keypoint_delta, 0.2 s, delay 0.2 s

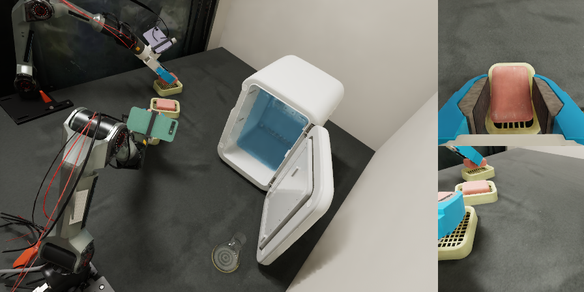R -68 697 791, 7 32 94, 100 2 -8, 52. L -47 715 1106, 59 69 42, 60 -2 -80, 55. Camera 786, 19 69 70, 96 -27 0

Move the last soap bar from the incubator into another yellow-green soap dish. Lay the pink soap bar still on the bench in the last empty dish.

R499524496512503498489502500 L504512500497496509516497488
